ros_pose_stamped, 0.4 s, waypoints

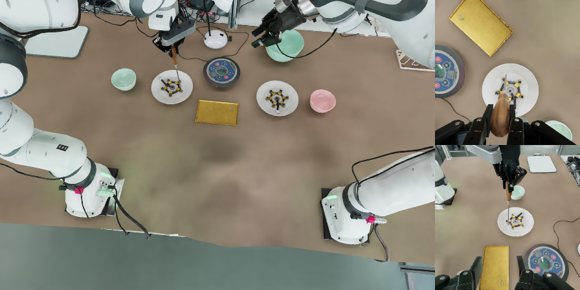R 452 -86 419, -2 71 -71, 100 2 0, 49. L 462 217 313, 0 2 -100, -68 73 1, 24. Camera -230 -12 1044, 40 3 -92, 9 -100 1
right_pose: {position: {x: 0.4522, y: -0.0859, z: 0.4185}, orientation: {x: -0.647, y: -0.659, z: -0.267, w: 0.275}}
right_gripper: {position: 0.0487}
left_pose: {position: {x: 0.4624, y: 0.2169, z: 0.3133}, orientation: {x: -0.367, y: 0.930, z: 0.008, w: 0.006}}
left_gripper: {position: 0.0238}

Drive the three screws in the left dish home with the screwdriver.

right_pose: {position: {x: 0.4522, y: -0.0858, z: 0.4185}, orientation: {x: -0.647, y: -0.659, z: -0.267, w: 0.275}}
right_gripper: {position: 0.0485}
left_pose: {position: {x: 0.4572, y: 0.2221, z: 0.3213}, orientation: {x: -0.760, y: 0.650, z: 0.018, w: 0.011}}
left_gripper: {position: 0.0000}
